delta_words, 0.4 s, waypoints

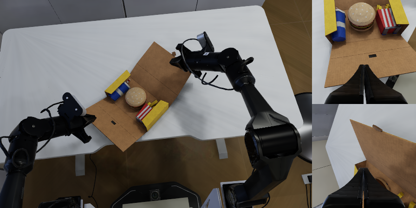R 56 708 430, -68 62 39, 53 78 -32, 0. L -219 720 222, 46 79 40, 66 0 -76, 0. Camera 854, -1 93 36, 100 1 0

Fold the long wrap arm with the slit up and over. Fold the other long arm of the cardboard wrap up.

R right 36 down 14 away 67 tipaway 5 ccw 5 tipleft 9 L left 13 down 40 near 60 tipnear 2 ccw 7 tipleft 2
